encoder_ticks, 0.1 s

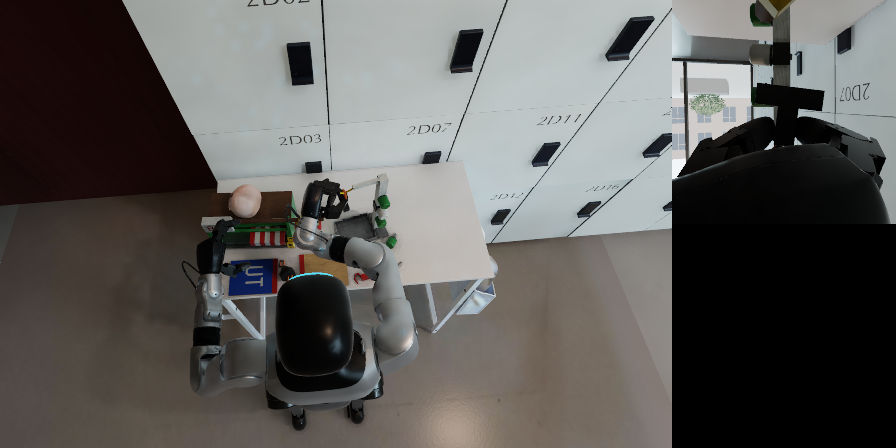R joints -81 -11 98 34 -92 43 75, 395 -72 216, 23 -91 -34, 97 24 1, 15, tips -14 75 125, -14 99 123, -50 44 58. L joints 2 35 3 -7 9 -3 5, 318 192 155, 46 -75 -48, 82 15 55, 95, tips 19 29 122, 20 140 131, 46 41 54. Camera -126 -34 1085, 46 -1 -89, -7 -100 -2
1124,1922,3159,2439,1004,2540,2903,15,-14,75,125,-14,99,123,-50,44,58,2071,2449,2079,1973,2151,2019,2105,95,19,29,122,20,140,131,46,41,54

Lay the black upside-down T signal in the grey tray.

1114,1914,3156,2424,1013,2530,2907,0,-14,75,125,-14,99,123,-50,44,58,2071,2449,2079,1973,2151,2019,2105,95,19,29,122,20,140,131,46,41,54
